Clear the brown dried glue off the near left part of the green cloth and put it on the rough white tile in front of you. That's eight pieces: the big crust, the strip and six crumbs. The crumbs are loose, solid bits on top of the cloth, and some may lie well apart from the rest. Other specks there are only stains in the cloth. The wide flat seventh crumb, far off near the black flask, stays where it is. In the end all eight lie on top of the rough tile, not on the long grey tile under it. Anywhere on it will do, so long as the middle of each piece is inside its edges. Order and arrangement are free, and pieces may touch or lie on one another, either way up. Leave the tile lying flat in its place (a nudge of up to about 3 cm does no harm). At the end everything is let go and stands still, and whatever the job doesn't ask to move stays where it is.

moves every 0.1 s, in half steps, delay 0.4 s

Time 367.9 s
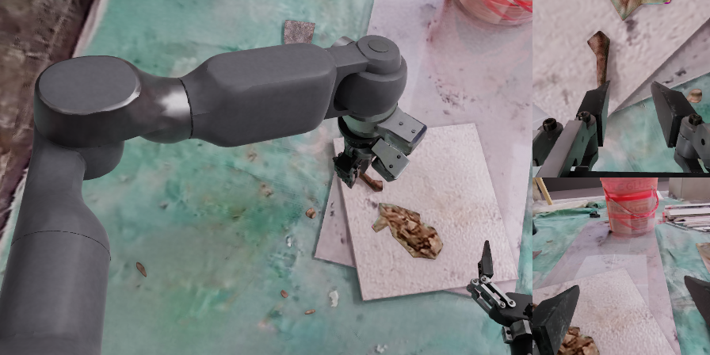C568 R587709308515527595599499485089e559684146 L533742343508600495434501425039e445643322

L471514486505506503500e485484500
L466516485504506505500
L474512489504504505500
L488504495
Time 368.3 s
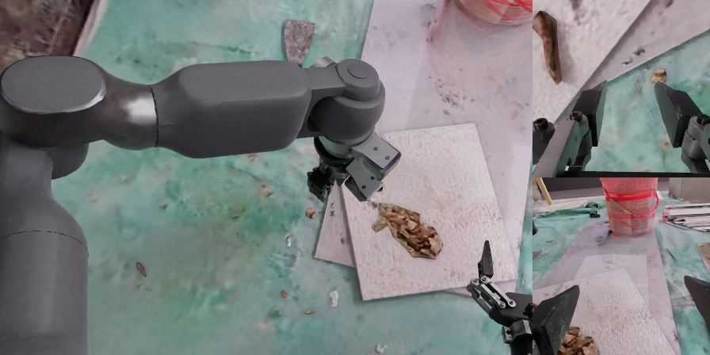C568 R587709308515527595599499485089e559684146 L525743339504600497430501429041e438641321

L491506497
L491510499500502500500
L489514497501504502500
L491516497
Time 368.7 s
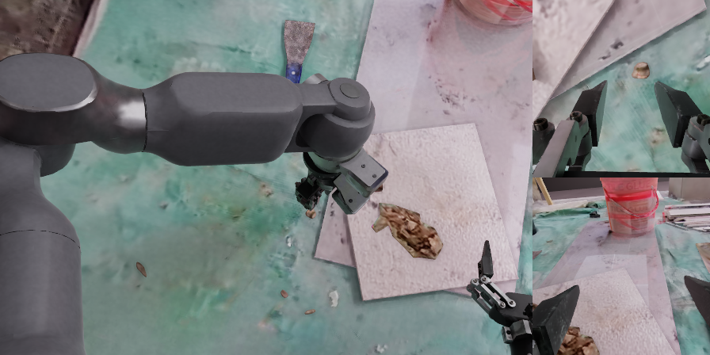C568 R587709308515527595599499485089e559684146 L520746336502600500428501431041e436640321

L491514497
L490514495
L493510496
L497506497
